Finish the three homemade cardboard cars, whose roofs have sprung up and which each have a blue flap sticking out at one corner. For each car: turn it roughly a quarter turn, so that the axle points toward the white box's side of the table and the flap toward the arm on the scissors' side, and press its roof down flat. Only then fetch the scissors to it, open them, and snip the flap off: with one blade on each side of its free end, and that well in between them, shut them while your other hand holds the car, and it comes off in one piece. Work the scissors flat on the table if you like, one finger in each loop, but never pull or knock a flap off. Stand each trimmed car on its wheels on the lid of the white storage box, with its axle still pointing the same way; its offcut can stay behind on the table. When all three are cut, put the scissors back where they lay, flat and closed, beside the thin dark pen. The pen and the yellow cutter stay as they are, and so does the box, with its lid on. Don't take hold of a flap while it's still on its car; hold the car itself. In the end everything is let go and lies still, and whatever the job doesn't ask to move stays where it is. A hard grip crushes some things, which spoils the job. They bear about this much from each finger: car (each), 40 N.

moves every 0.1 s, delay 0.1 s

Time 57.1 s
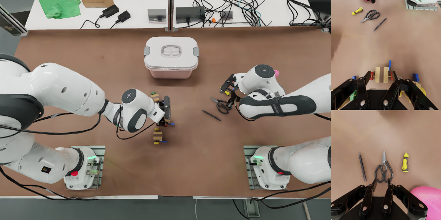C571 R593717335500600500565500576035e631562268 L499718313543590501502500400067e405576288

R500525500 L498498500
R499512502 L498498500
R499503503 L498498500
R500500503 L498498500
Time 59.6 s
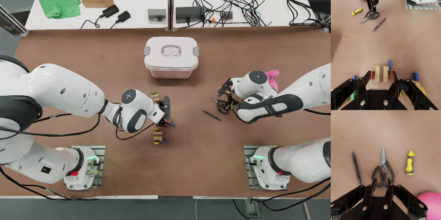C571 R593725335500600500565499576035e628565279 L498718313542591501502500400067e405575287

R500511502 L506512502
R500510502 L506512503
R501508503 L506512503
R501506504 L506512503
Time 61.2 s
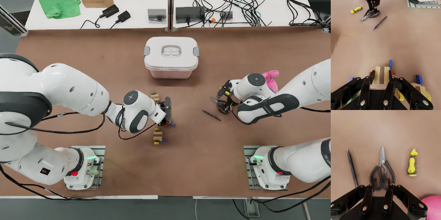C571 R594730335500600501565500576035e626567284 L500722314542591502503500400043e408578290

R498501501
hold
hold
hold
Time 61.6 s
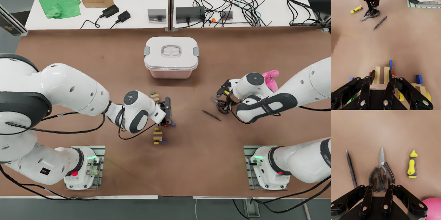C571 R593730336500600501565500576035e626567285 L500721314542591502503500400043e408578290

R501499499
R501499499
R501499499
hold
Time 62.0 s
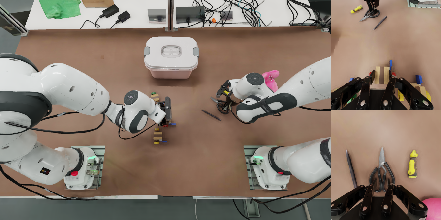C571 R593730335500600500565500576035e626567285 L500721314543590501503500400043e408578290

hold
hold
hold
hold
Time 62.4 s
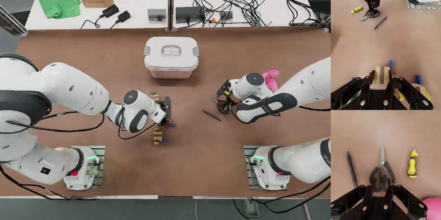C571 R593730335500600500565500576035e626567285 L500721314543590501503500400043e408578291

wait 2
R500499500500499500492
R500498500500499500492
R501498500500499500465
R500498500500499500473
R500499500500499500474
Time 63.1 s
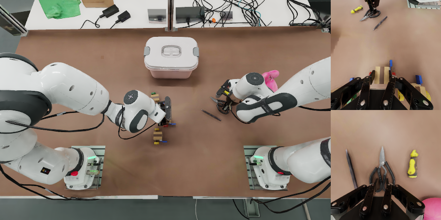C571 R593730335500600500565500576024e625567285 L500721314543590501503500400043e408578291

R500499500500499500477
R500499500500499501477
R500499500500499501477
R500499500
R501499500
R502499500
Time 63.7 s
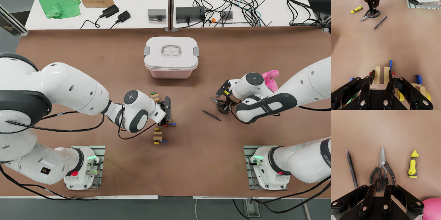C571 R593730335500600500564500577023e625567285 L500721314543590501503500400043e408578291

R502499500
R495495496500498500490
R489491492500496500490
R472484482500489500490
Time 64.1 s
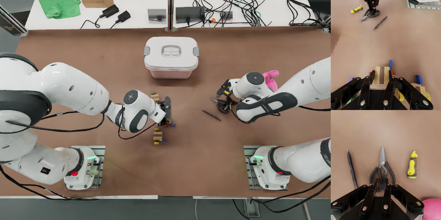C571 R593730335500600500563500578023e626567284 L500721314543590501503500400043e408578291

R458479475500483500490
R446482468500478500490
R439487465500475500490
R436494464500474500490
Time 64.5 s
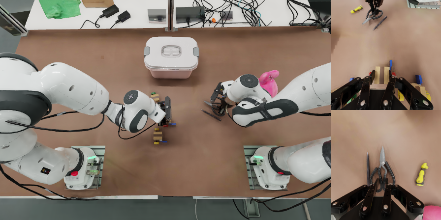C571 R581725328500600500548500588023e625565278 L500721314543590501503500400043e408578291

R435499465500474500490
R435503467500474499490
R434507469499473499490
R438517472499475499490
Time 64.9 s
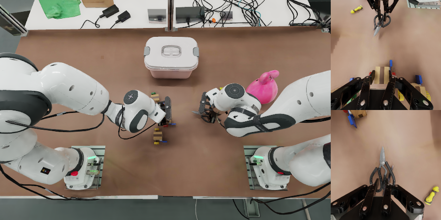C571 R563722317499600501523499597023e621565275 L500721314543590501503500400043e408578291

R442525475498477499490
R458527483498484499490
R471526490498490499490
R483521496499496499490
